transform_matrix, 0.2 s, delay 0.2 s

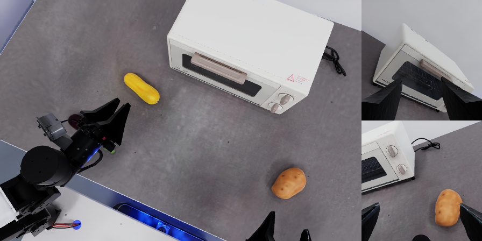R 237 -244 175, 94 7 -33, -6 -93 -35, 94. L 321 185 235, 96 -26 -6, -16 -75 64, 46. Camera 231 1 759, 21 10 -97, 40 -92 -1
right matrix: 0.334 -0.057 0.941 0.237 -0.352 -0.933 0.069 -0.244 0.874 -0.354 -0.332 0.175; gripper: 0.094
left matrix: 0.209 -0.165 0.964 0.321 0.612 -0.747 -0.260 0.185 0.763 0.644 -0.055 0.235; gripper: 0.046

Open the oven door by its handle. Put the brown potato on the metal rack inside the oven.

right matrix: 0.326 -0.177 0.929 0.253 -0.327 -0.943 -0.064 -0.247 0.887 -0.283 -0.366 0.152
left matrix: 0.204 -0.132 0.970 0.356 0.773 -0.586 -0.243 0.154 0.600 0.799 -0.017 0.231; gripper: 0.045
